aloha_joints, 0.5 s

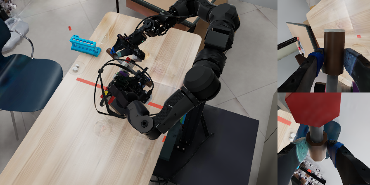R joints 62 40 -76 98 -17 32 -19, 394 -1 278, 65 53 -55, 37 42 83, 25. L joints -53 -48 66 90 64 6 -74, 229 50 234, -30 -72 -62, 40 50 -77, 25. Camera -20 739 1240, 21 -52 -83, -93 -38 0
[-0.926, -0.846, 1.156, 1.565, 1.118, 0.112, -1.292, 0.26, 1.087, 0.690, -1.324, 1.715, -0.304, 0.558, -0.335, 0.27]

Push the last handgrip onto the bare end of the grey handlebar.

[-0.961, -0.846, 1.204, 1.558, 1.094, 0.123, -1.279, 0.00, 1.087, 0.690, -1.324, 1.714, -0.305, 0.557, -0.334, 0.00]
